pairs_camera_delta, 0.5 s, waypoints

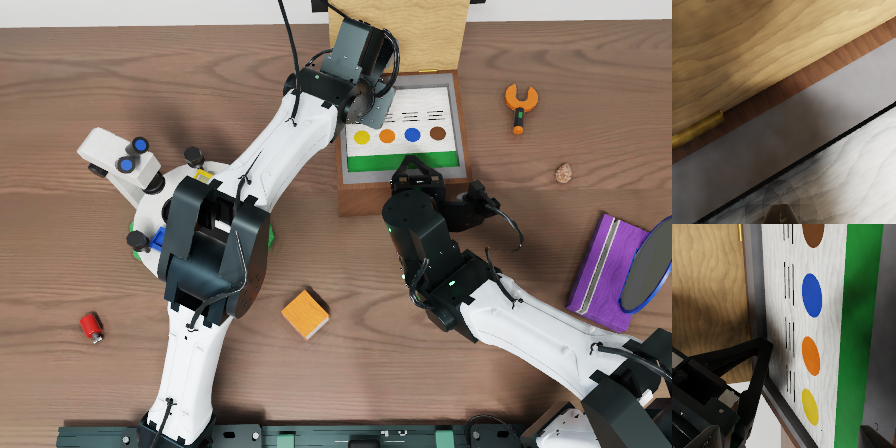R 106 -73 824, -2 -71 70, 2 70 71, 43. L 53 -205 922, 29 -22 93, 89 42 -17, 0. Camera 914, -2 -35 -94

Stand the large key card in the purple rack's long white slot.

R: position x=-3 y=-6 z=+4 rotation rx=+0.6 ry=-0.5 rz=-0.5 grip=+1 | L: position x=+1 y=+7 z=+12 rotation rx=-0.8 ry=-0.2 rz=+0.1
